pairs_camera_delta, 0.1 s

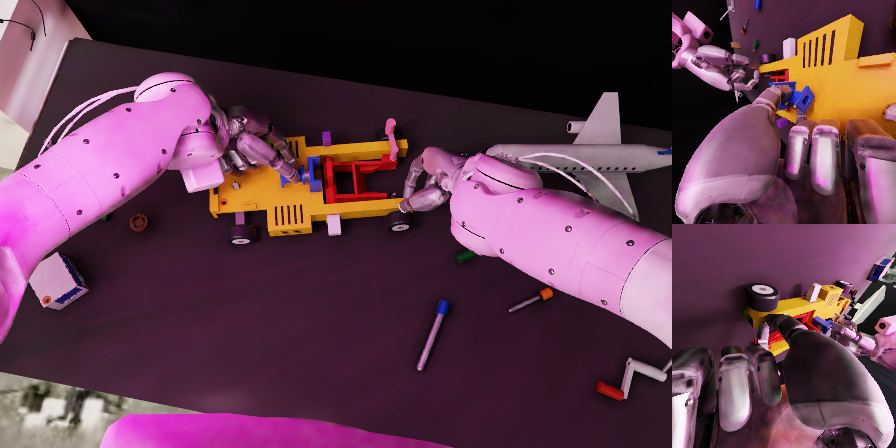R 107 -39 797, -43 42 80, -40 71 -58, 4, tips -41 -90 193, -40 -98 191, -26 -78 97, -6 -81 91, 13 -87 80. L -64 -76 790, 63 66 42, -20 -38 90, 18, tips -47 85 191, -48 112 192, -28 80 95, -8 83 91, 11 89 80. Camera 802, 0 -30 -95

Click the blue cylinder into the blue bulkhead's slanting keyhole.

R: position x=+0 y=+0 z=+0 rotation rx=+0.0 ry=+0.1 rz=+0.0 grip=+1 thumb thumb_x=+0 thumb_y=+0 thumb_z=+0 index index_x=+0 index_y=-1 index_z=+0 | L: position x=+1 y=+0 z=+0 rotation rx=+0.1 ry=+0.3 rz=-0.1 grip=-18 thumb thumb_x=+0 thumb_y=+0 thumb_z=+0 index index_x=+0 index_y=+1 index_z=+0 middle middle_x=+0 middle_y=+0 middle_z=+0 ring ring_x=+0 ring_y=+0 ring_z=+0
